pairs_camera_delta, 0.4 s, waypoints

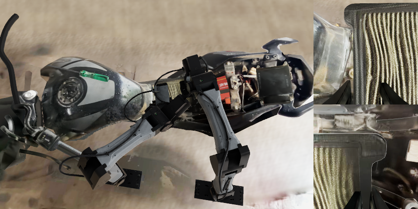R 142 -65 925, 0 0 100, 98 -18 0, 11. L 24 -13 928, -4 -38 92, 98 -19 -4, 31. Camera 1821, -8 -32 -95

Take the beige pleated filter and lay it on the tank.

R: position x=+3 y=-1 z=+0 rotation rx=+0.2 ry=+1.0 rz=+0.1 grip=-11 | L: position x=+0 y=-4 z=+4 rotation rx=-0.2 ry=-0.1 rz=+0.6 grip=-1
